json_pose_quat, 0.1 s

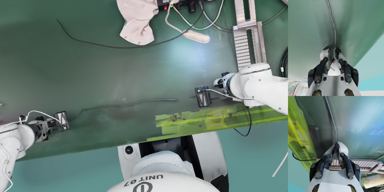R 235 -274 18, 1 14 -99, 100 -2 1, 2. L 243 401 23, 1 -1 -100, -100 0 -1, 2. Camera 295 -79 857, -3 11 -99, -25 -96 -9
{"right": {"position": [0.235, -0.274, 0.018], "rotation": [0.048, -0.711, -0.700, -0.054], "gripper": 0.002}, "left": {"position": [0.243, 0.401, 0.023], "rotation": [0.003, -0.706, 0.709, -0.007], "gripper": 0.002}}

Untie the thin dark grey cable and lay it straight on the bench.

{"right": {"position": [0.235, -0.277, 0.016], "rotation": [0.048, -0.711, -0.699, -0.053], "gripper": 0.000}, "left": {"position": [0.242, 0.400, 0.017], "rotation": [0.003, -0.705, 0.709, -0.006], "gripper": 0.000}}
